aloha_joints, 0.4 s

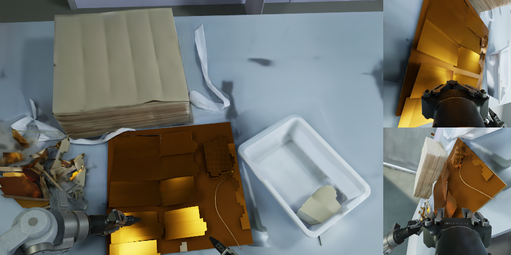R joints -110 62 24 119 79 -26 -5, 295 -85 80, 65 64 -41, -9 -46 -88, 46. L joints 85 -28 -10 -114 -128 26 -24, 344 137 57, 33 -63 -70, 32 -63 71, 0. Camera 97 -35 1027, 50 4 -87, 8 -100 0
[1.484, -0.495, -0.182, -1.994, -2.227, 0.452, -0.419, 0.00, -1.927, 1.080, 0.424, 2.071, 1.371, -0.453, -0.093, 0.45]

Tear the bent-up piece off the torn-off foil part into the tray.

[1.474, -0.475, -0.160, -1.995, -2.236, 0.435, -0.404, 0.00, -1.899, 1.042, 0.367, 2.041, 1.422, -0.410, -0.099, 0.45]
